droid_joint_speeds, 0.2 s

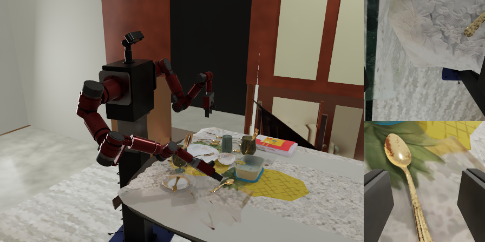R joints 157 -57 -7 72 28 -21 -144, 633 -325 64, 73 31 -60, 58 -75 32, 46. L joints -115 -90 105 -117 -10 140 -23, 381 434 120, 2 -1 -100, 3 -100 1, 78. Camera 937 -1680 859, -32 88 -34, 94 34 0

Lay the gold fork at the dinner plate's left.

[-0.08, -0.05, 0.23, 0.07, -0.19, -0.16, 0.20, 0.41, 0.00, 0.00, 0.00, 0.00, 0.00, 0.00, 0.00, 0.00]
